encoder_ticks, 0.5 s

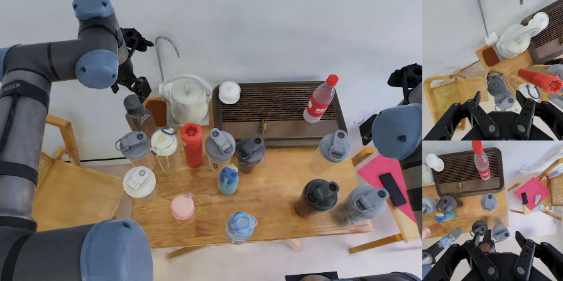R joints -88 -70 -100 -100 90 9, 344 -423 362, 0 1 -100, -14 -99 0, 88. L joints -85 -101 -82 -87 90 32, 584 213 287, 0 0 -100, -46 -89 0, 87. Camera 63 13 997, 45 -3 -89, -7 -100 0
1042,1252,910,907,3076,2155,88,1078,895,1114,1062,3073,2411,87

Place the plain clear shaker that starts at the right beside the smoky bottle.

1042,1252,910,907,3076,2155,88,1291,1040,1028,1004,3073,2501,87
